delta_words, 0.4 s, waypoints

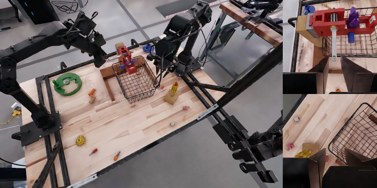R 102 536 424, -21 95 -22, -88 -9 46, 30. L -187 512 525, 47 82 34, 42 13 -90, 19. Camera 774, 1 87 50, 100 -1 0

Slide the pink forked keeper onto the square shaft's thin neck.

R right 75 down 86 near 78 tipaway 14 ccw 19 tipright 7 open 1 L right 0 open 1
